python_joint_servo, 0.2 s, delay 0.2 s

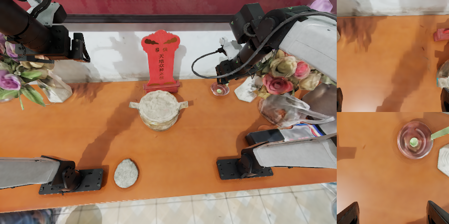R joints 16 76 74 -67 9 0, 284 -259 211, 37 -6 -93, 22 -96 15, 66. L joints -17 77 98 -83 -7 -14, 273 247 317, 47 -2 -88, -2 -100 1, 98. Camera -80 -1 566, 54 -6 -84, -7 -100 3
right.servo_j([0.271, 1.329, 1.285, -1.174, 0.158, -0.007])
right.gripper.move(0.066)
left.servo_j([-0.295, 1.342, 1.702, -1.448, -0.116, -0.248])
left.gripper.move(0.098)

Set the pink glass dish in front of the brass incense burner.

right.servo_j([0.256, 1.441, 0.954, -0.654, 0.290, -0.445])
right.gripper.move(0.037)
